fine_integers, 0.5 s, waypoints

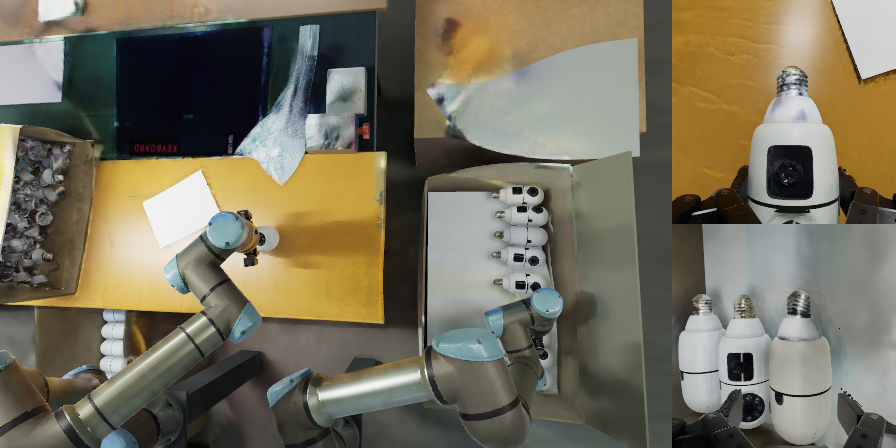R 236 -824 -322, -42 -9 -90, 91 2 -42, 79. L 509 -36 63, -4 21 -98, 98 18 0, 69. Camera 487 -483 1192, 6 19 -98, 2 -98 -19
23650,-82440,-32246,-19725,-20474,5313,7886,50943,-3569,6326,-19028,-22843,-2013,6855

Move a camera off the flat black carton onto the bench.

23619,-82382,-32345,-19796,-20478,5382,7869,50923,-3471,5057,-19045,-22752,-2006,2830
